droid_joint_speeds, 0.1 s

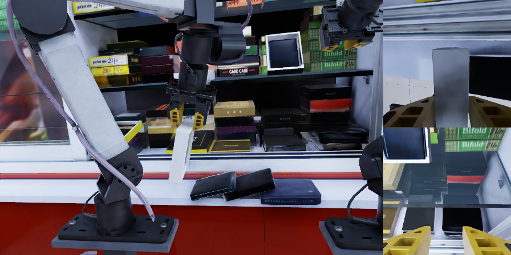R joints 13 40 60 -51 12 7, 233 -212 283, 87 -1 -50, -1 -100 0, 27. L joints -52 72 64 -83 -20 -51, 160 116 140, 27 23 -94, 1 -97 -23, 27. Camera -409 8 257, 96 17 -21, 15 -99 -8

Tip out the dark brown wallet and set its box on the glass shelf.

[0.00, 0.00, 0.00, 0.00, 0.00, 0.00, 0.71, 0.14, -0.14, 0.01, -0.01, 0.04, 0.08, 0.73]
